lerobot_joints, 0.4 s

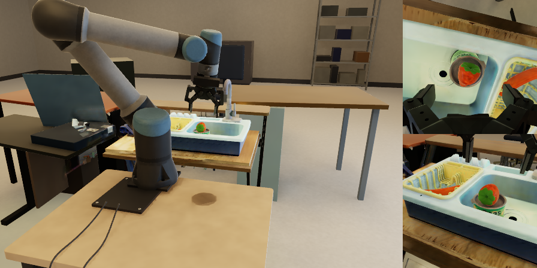R joints -239 -125 138 -99 -80 108, 265 -98 136, 12 14 -98, -22 97 11, 85. Camera -908 -399 456, 92 24 -32, 25 -97 0
{"j1.pos": -239.2, "j2.pos": -125.5, "j3.pos": 138.5, "j4.pos": -99.3, "j5.pos": -80.0, "j6.pos": 108.1, "grip.pos": 100}

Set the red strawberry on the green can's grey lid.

{"done": true}
